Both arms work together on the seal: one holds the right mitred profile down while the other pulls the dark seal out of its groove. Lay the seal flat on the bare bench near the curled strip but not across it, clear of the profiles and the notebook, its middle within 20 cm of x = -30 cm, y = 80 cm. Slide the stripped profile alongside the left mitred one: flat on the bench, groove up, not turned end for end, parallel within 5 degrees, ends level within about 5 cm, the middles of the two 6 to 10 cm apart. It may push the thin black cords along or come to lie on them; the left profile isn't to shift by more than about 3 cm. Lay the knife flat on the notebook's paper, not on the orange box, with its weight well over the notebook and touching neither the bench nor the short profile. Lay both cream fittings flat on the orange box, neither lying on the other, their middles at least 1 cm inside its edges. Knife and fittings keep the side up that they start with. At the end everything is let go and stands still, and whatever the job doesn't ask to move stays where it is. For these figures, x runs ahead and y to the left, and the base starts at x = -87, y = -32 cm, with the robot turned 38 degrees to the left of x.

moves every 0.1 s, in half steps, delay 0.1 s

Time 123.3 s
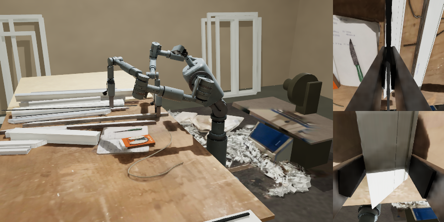C520 R484709793500600499478501598064e473607877 L404671732495600501478498598005e468608670 E524558

L471484280501496504495e547510364
L489488265499494504495e561516358
L508494252498494506495e577520357
L531500245499494504495e593526358
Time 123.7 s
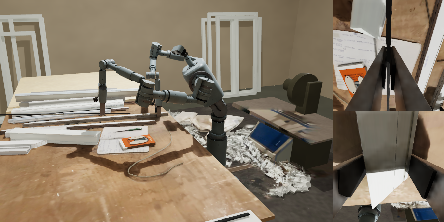C520 R484709793500600499478501598064e473607877 L399668685491600500477498597005e479611642 E524558

L555506242499494502495e607530367
L579514246497494501495e621536375
L604522254497492501495e632542386
L627530266498492499495e642546399
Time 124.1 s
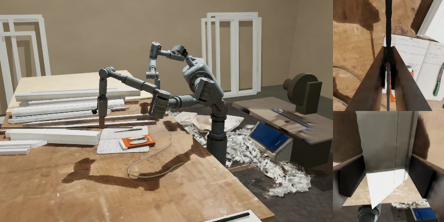C520 R484709793500600499478501598064e473607877 L412670632490599498474499597005e501617615 E524558

L645536282499494497495e649548416
L662542303501494498495e655550433
L676546324501494498495e658552449
L683550345501494496495e654552466
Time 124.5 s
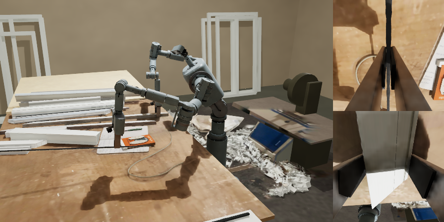C520 R484709793500600499478501598064e473607877 L443678588491599496471501596005e532627598 E524558

L686554369502494494495e647552481
L684554394502494494495e640550496
L679552418502494494495e633548506
L670552436504494495495e622544515
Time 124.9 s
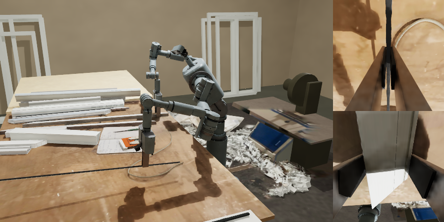C520 R484709793500600499478501598064e473607877 L481689562495600497469502595005e561638594 E524558

L654548454503496497495e609542521
L636542469503496497495e593536524
L616536479e576528525
L593530486503498497495e558522521
